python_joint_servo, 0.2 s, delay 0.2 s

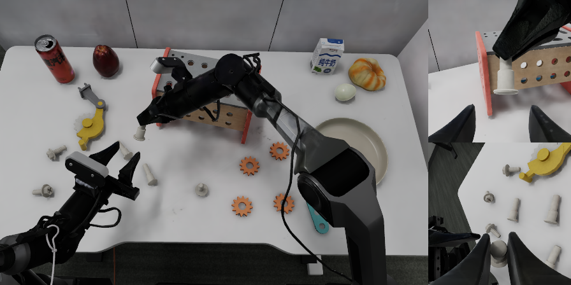R joints 37 130 -113 56 63 -26, 343 131 205, -15 82 -56, 58 -38 -72, 12. L joints -35 74 -6 -13 -52 8, 271 170 179, 88 -40 -24, -41 -91 -1, 42. Camera -2 -5 851, 41 -1 -91, 3 -100 3
right.servo_j([0.645, 2.266, -1.967, 0.984, 1.097, -0.456])
right.gripper.move(0.012)
left.servo_j([-0.603, 1.299, -0.103, -0.226, -0.915, 0.135])
left.gripper.move(0.042)

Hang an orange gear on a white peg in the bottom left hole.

right.servo_j([0.645, 2.266, -1.967, 0.985, 1.097, -0.460])
right.gripper.move(0.000)
left.servo_j([-0.599, 1.390, -0.152, -0.213, -0.954, 0.122])
